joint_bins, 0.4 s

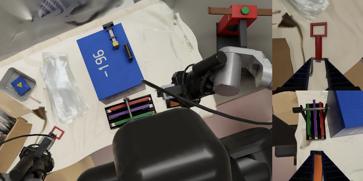R joints -25 -79 38 -137 -80 56 -122, 228 -137 147, 2 54 -84, 100 -4 0, 18. L joints 37 59 -4 -130 35 48 111, 183 357 19, 35 -9 -93, -73 -65 -21, 36. Camera 125 9 1110, 16 -5 -99, -30 -95 0

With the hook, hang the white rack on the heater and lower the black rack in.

128 128 128 128 128 128 128 42 119 123 119 138 123 126 132 90
